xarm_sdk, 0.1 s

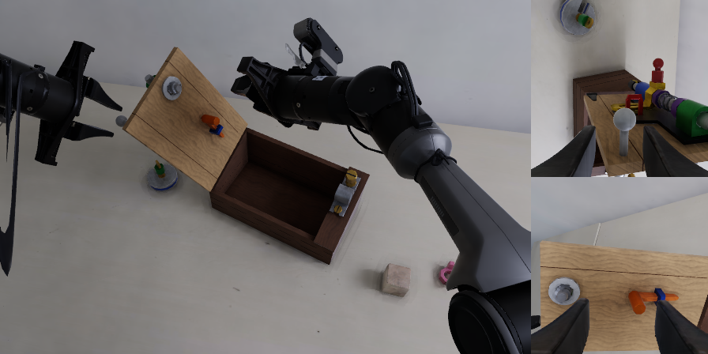R 460 49 281, 43 77 -46, 23 -59 -77, 43. L 380 250 270, 48 -36 -80, 82 -15 56, 33. Camera 9 -63 697, 59 12 -80, 20 -98 0
right.set_servo_cartesian([460.3, 49.2, 281.5, -120.8, -25.7, -14.7])
right.set_gripper_position(370)
left.set_servo_cartesian([380.3, 249.9, 269.6, 145.1, 12.6, 70.8])
left.set_gripper_position(283)

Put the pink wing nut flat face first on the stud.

right.set_servo_cartesian([467.7, -31.9, 246.4, -135.3, -26.9, -10.7])
right.set_gripper_position(359)
left.set_servo_cartesian([380.3, 249.7, 269.8, 145.0, 12.6, 70.7])
left.set_gripper_position(288)
